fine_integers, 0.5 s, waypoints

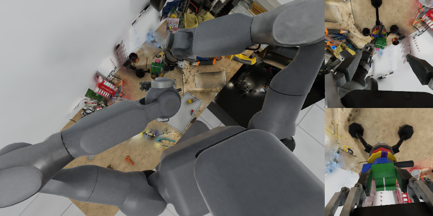R 470 -29 222, 16 22 -96, -86 51 -3, 46. L 366 36 381, 43 -10 -90, 30 95 3, 87. Camera 172 95 1094, 11 -5 -99, -39 -92 0
46988,-2872,22243,-14337,25081,1627,4574,36611,3595,38089,4119,26547,-474,8700

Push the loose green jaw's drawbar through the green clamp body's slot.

47120,-2542,22246,-14343,25109,1603,0,36623,3589,38086,4123,26540,-468,8776
